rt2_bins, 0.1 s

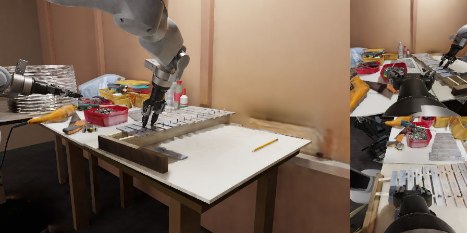R 556 -61 67, -2 43 -90, 100 5 0, 37. L 423 225 169, 95 -13 -27, -13 -99 -1, 102. Camera -57 -851 334, 67 70 -23, 72 -69 0

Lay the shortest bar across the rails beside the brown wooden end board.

0 128 128 129 128 128 128 162 128 128 128 128 128 128 0
